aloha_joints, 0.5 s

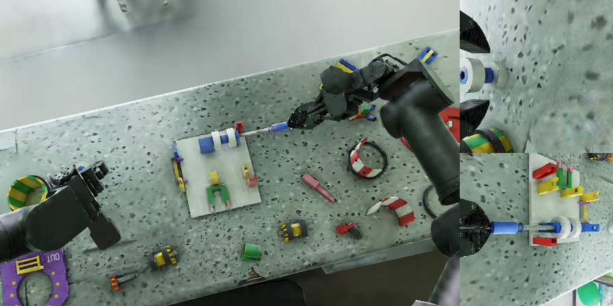R joints -51 -45 53 -59 -19 -6 78, 510 -233 54, -3 70 -71, 100 5 0, 0. L joints -106 55 -140 -119 -42 17 -56, 472 281 38, 47 19 -86, -37 93 1, 61. Camera 148 -13 1018, 31 -5 -95, -17 -99 0
[-1.854, 0.956, -2.442, -2.072, -0.728, 0.294, -0.970, 0.58, -0.895, -0.789, 0.926, -1.034, -0.324, -0.102, 1.365, 0.00]

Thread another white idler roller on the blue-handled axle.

[-1.811, 0.941, -2.424, -2.020, -0.730, 0.288, -0.942, 0.59, -0.894, -0.789, 0.926, -1.034, -0.324, -0.103, 1.366, 0.00]
